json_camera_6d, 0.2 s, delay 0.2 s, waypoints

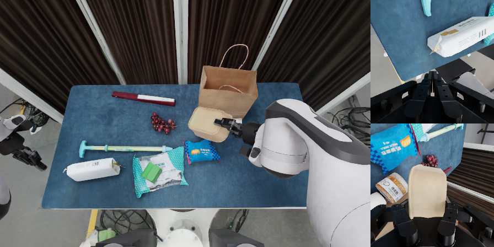R 133 7 717, -65 -21 73, -62 -41 -67, 48. L -528 156 725, 38 72 58, 88 -9 -47, 1. Camera 874, -1 -40 -91
{"right": {"position": [0.133, 0.007, 0.717], "rotation": [-0.440, 0.888, -0.132, -0.620, -0.407, -0.671], "gripper": 0.048}, "left": {"position": [-0.528, 0.156, 0.725], "rotation": [0.285, -0.689, 0.667, 0.879, -0.090, -0.468], "gripper": 0.001}}

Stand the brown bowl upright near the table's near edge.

{"right": {"position": [0.132, 0.019, 0.705], "rotation": [-0.434, 0.889, -0.147, -0.628, -0.415, -0.658], "gripper": 0.048}, "left": {"position": [-0.529, 0.156, 0.726], "rotation": [0.279, -0.687, 0.671, 0.882, -0.094, -0.462], "gripper": 0.000}}
